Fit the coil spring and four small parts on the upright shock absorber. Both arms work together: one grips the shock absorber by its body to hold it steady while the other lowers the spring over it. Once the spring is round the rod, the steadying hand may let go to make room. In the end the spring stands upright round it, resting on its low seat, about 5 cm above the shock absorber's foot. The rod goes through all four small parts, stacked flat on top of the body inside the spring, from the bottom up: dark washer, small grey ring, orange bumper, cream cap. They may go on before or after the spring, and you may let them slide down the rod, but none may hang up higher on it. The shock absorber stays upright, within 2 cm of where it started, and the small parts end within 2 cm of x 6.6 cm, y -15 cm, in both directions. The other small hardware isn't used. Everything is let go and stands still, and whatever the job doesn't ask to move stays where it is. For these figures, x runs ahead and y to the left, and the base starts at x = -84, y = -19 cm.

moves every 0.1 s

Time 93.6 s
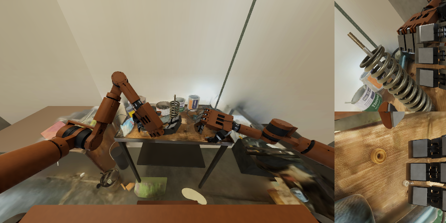C536 R566626351506600504515503401040e677583267 L499590360546500589589500454060e422586312 E500536

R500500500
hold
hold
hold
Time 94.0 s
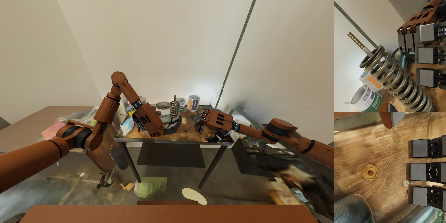C536 R566626351506600504515503401040e677582267 L499590360546500589589500454060e422586312 E500536

hold
R503499502500495500505
R505498503499491500505
R508497505499487500500
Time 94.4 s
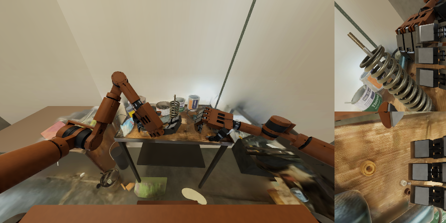C536 R568625352505600503524502403045e675582270 L499590360546500589589500454060e422586312 E500536

R509496506499483499500
R511496508500482499500
R512498510500483500500
R515501512499484500500
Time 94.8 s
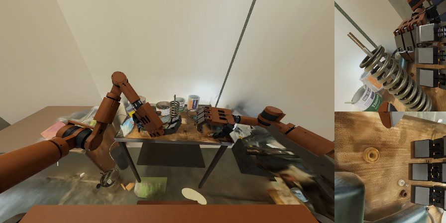C536 R573625356505600502547500412045e668584280 L499590360546500589589500454060e422586312 E500536

R516502513499484500500
R514503511499487500500
R511502509500490500500
R506501505500495500500
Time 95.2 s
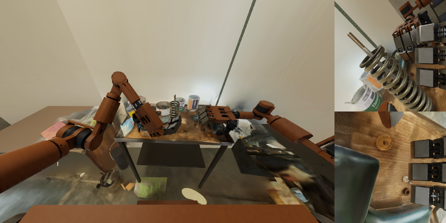C536 R579626360504600502561499421045e658585292 L499590360546500589589500454060e422586312 E500536

hold
hold
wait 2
R505506502
R509513504
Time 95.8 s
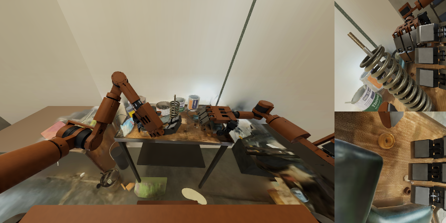C536 R579627360504600502562499421045e657585293 L499590360546500589589500454060e422586312 E500536

R506515503
R501514502
R500513501
R499513501
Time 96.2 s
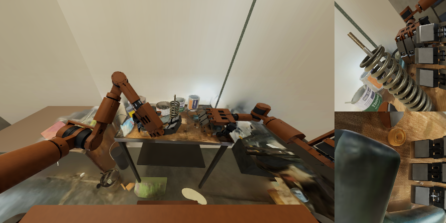C536 R581633362504600503562499421045e654587295 L499590360546500589589500454060e422586312 E500536

R499509501500500500493
R498505502500500500493
R499504502500500500495
R499505501500499500493
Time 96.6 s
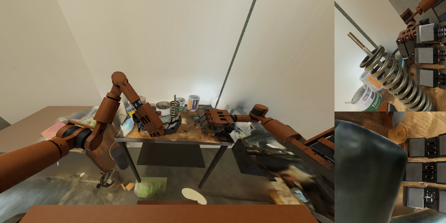C536 R581635363504600503562499421032e652588296 L499590360546500589589500454060e422586312 E500536

R500504501500499500496
R499504500500500500493
R500503500500500499495
R500501500500500500494
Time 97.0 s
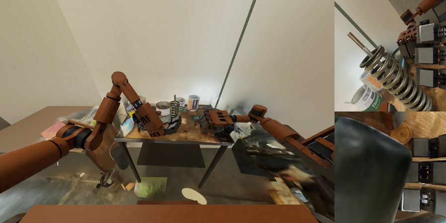C536 R580637362504600503562499422020e651589296 L499590360546500589589500454060e422586312 E500536

hold
hold
R497492497
R494483494
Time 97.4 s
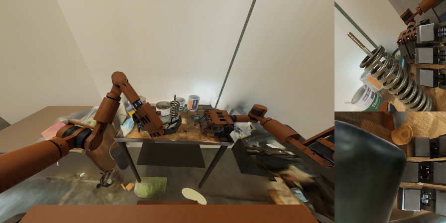C536 R579635362505600503563499422020e652588295 L499590360546500589589500454060e422586312 E500536

R492475492
R491471492
R491470494
R492472497
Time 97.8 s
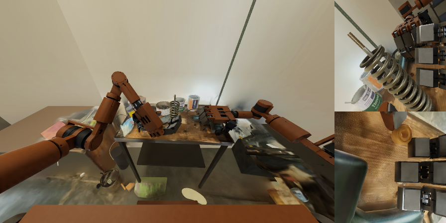C536 R575624358504600502563499422020e657585292 L499590360546500589589500454060e422586312 E500536

R496484499
R499495500e503492500
Re502494500
hold
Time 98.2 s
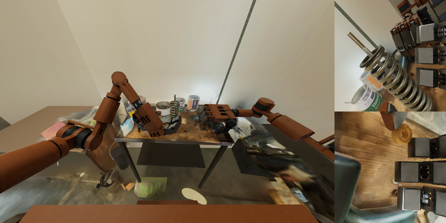C536 R575622358505600502563499422020e659582292 L499590360546500589589500454060e422586312 E500536

hold
hold
hold
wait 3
R502487500500505499500
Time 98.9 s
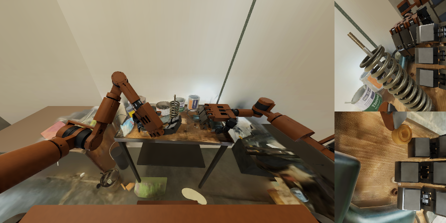C536 R575621358504600502563499422020e659582292 L499590360546500589589500454060e422586312 E500536

R504473499500510498500
R503458500500515497500
R500449502500518497500
R494446504501519497500
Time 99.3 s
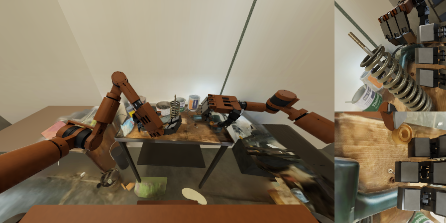C536 R574602358509600499543496410020e670570282 L499590360546500589589500454060e422586312 E500536

R488446505501519497500
R479450507501518497500
R472452509502517497500e498447499
R466456511503515496500e487433506
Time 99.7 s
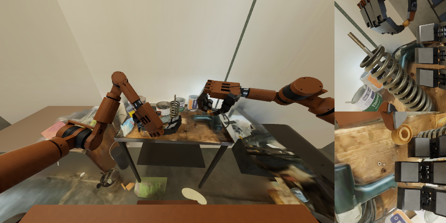C536 R565582361512599495517493402020e671550278 L499590360546500589589500454060e422586312 E500536

R461459512503513496500
R456464513503511497500
R455467514503510497500
R454469514502510496500
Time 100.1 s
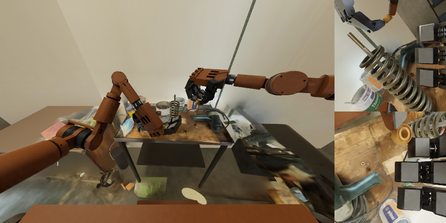C536 R546568366514599494501494400020e651513279 L499590360546500589589500454060e422586311 E500536

R452470513501510497500
R451471511501509497500e418448486
R451472511501509498500e420463484
R456482507499508500500
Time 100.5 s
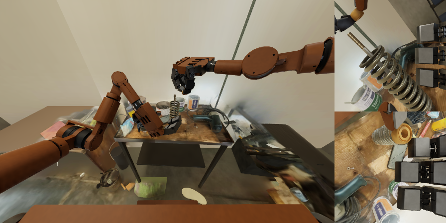C536 R526556371515599493487495401020e618491274 L499590360546500589589500454060e422586311 E500536

R464491507500506498500
R473500507500503499500e465498500
R478507504e482504508
R486506501
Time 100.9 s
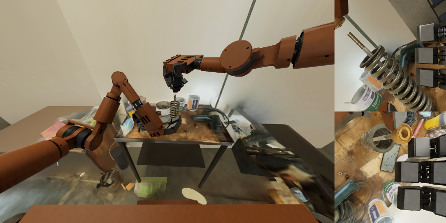C536 R516555373516598492483495402020e603489273 L499590360546500589589500454060e422586311 E500536

R496503500
hold
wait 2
R501503500502500501500
R501505500503500502500
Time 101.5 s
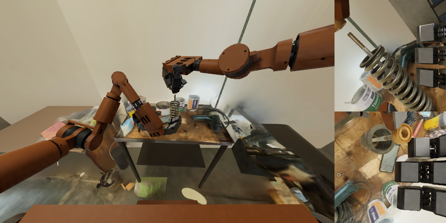C536 R515557373515599493483496402020e603489274 L499590360546500589589500454060e422586311 E500536

R501507500503500502500
R501507500503500502500
R501504500
hold
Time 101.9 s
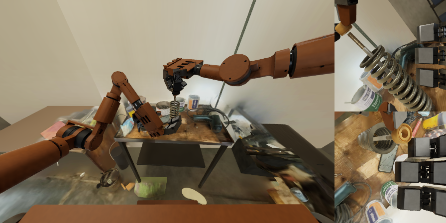C536 R516559373513599496483499401020e605491276 L499590360546500589589500454060e422586311 E500536

hold
hold
R500502500
R500504500
R500505501
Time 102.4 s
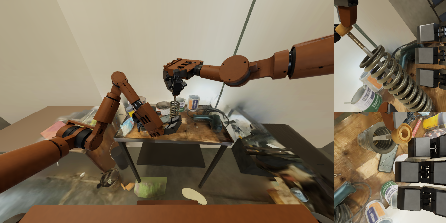C536 R516560373513599497483499401020e605491276 L499590360546500589589500454060e422586311 E500536

R500506500
R500505500
R500505500
R500503500
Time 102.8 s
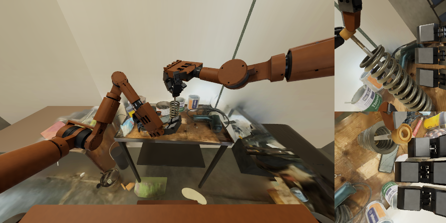C536 R516562373513599496483499401020e605491277 L499590360546500589589500454060e422586311 E500536

hold
hold
hold
R500503500
R500506500
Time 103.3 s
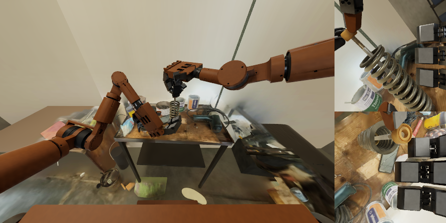C536 R516563373513599497483499401020e605492278 L499590360546500589589500454060e422587311 E500536

R500507500500500500524
R500507500500500500524
R500504500500500500507 L488500492
L476500484
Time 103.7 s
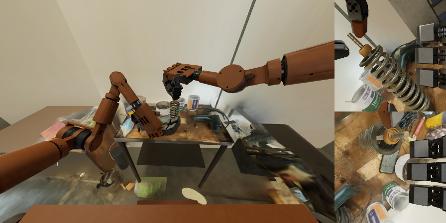C536 R516565373513599496483499401043e605492279 L498590359546500589589500454060e421588311 E500536

R500486500 L461501480497496500507
R500473500 L452500479495493500506e471520497
R501464500e504491485 L455500489494489500508e470512499
R501460500e504491484 L461499500492485501510
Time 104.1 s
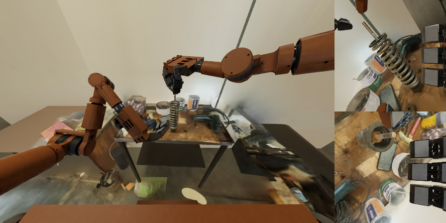C536 R516554374514599497483499401044e607491275 L478591352533508594594498467073e410595310 E500536

R503474498504495498500 L466498505491483501510
R505489497508489495500 L468497506491483500509
R508501496510487494500 L469498506491484500510e476498501
R509505497511486493500 L468498507491484500508e473496502
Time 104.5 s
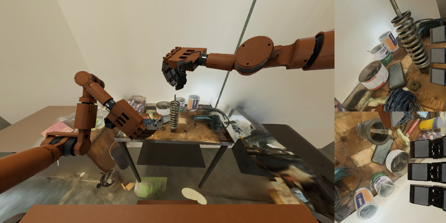C536 R518549372520597512498512401044e620495279 L464590354509522597600496492089e405595310 E500536

R508506497511486493500 L471498508492483501508
R509506498511486493500 L475498508492483501507
R509506497511486493500 L479498508491483500507
R510506498511486493500 L481498509491483500506e490493502
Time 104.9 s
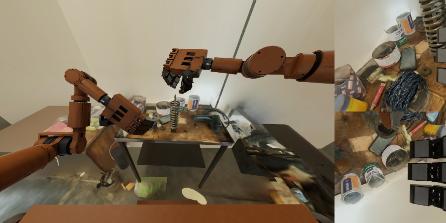C536 R521552371526591533521528406044e636512290 L454589357485535592598497518101e400594311 E500536

R509506498511486493505 L486497511491484501506e493491503
R510507498511487493505 L489497512491483501500
R509508497510486493500 L494498512492483501500
R509508496510486493500 L498498513492483500500
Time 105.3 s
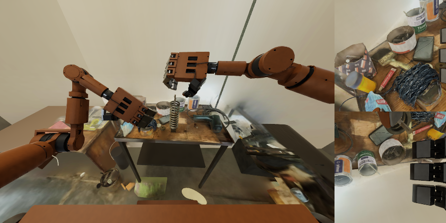C536 R525554370527580553543539419049e645533299 L449589362462546580591503542106e400590312 E500536

R509508496510486493500 L502497513491483500505
R508507496510486493500 L505498514491483501505
R507508495510486493500 L510498515491483501500
R508507495510486493500 L513498516491483501500e524485504
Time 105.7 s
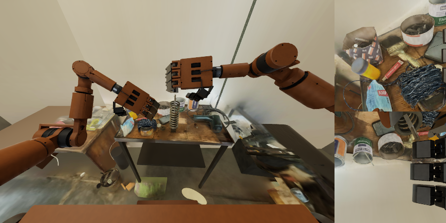C536 R528557368522566571563546438049e646545302 L452588368443556560577511563110e404584314 E500536

R508507495510486493500 L516497516491484501500e527484504
R507507496510486493500 L517498516491483501500
R507507495510486493505 L517497516492483501500
R509507496511486493505 L516498516492483501500
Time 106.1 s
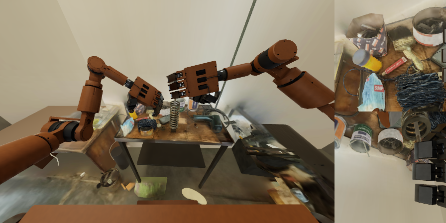C536 R532560367513552585579547460054e645549304 L459587375430562536559521578110e414577316 E500536

R508507495511485493500 L515503515492485500500
R508507496510486492500 L514508515493486500500e522487499
R507507496510486492500 L509517511496492501500e518501497
R507506496511486493500 L505524507498497501500
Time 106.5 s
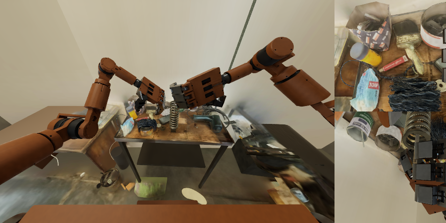C536 R535563365498537593590542485054e643549305 L464592380425563520546528584110e420574315 E500536

R508506495511486493500 L501516503
R508507495511486492500 L500505501
R508506496511486492505
R508506497511486492505
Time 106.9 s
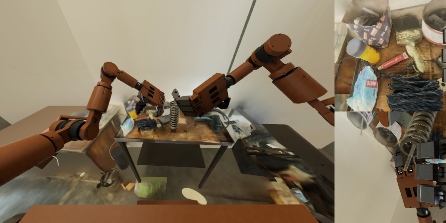C536 R537565364484523596594533508059e641548306 L463596381425563518545529584110e420576315 E500536

R507508496511486492500
R506510496511486493500 Le507502499
R504517497511486493500 Le508502498
R503524497511486492500
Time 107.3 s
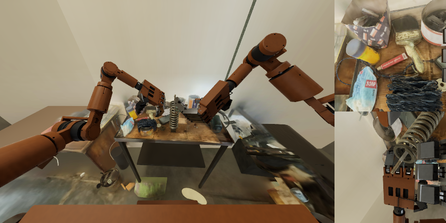C536 R540570362463508592592518536059e638547307 L464595381425563518545529584110e422576315 E500536

R501533497511486492500
R499539497511487492500
R498536498508490493500
R497530499506492495500
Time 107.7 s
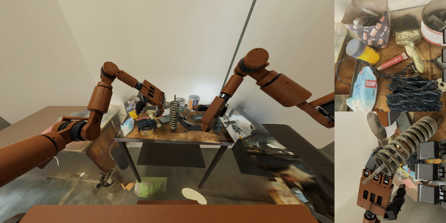C536 R539583361449500586586504551059e637550308 L464595381425563518545529584110e422576315 E500536

R498516499503495498500
R500505499
hold
hold
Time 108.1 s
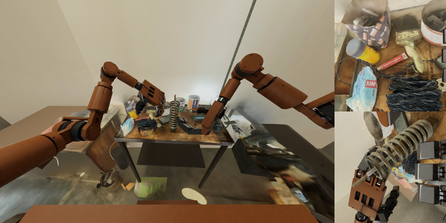C536 R539588361445499584584500555059e636551309 L464595381425563518545529584110e422576315 E500536

hold
L505512499
L510525499
L509530499
L506529499
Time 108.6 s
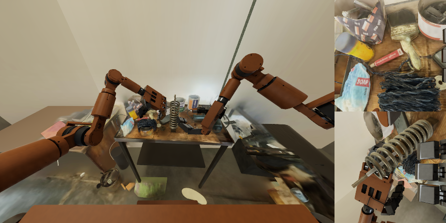C536 R539588361445499584584500555059e636551309 L466603380425564518545529584110e423582313 E500536

L504526499
L503524499
L501513500
L500503500
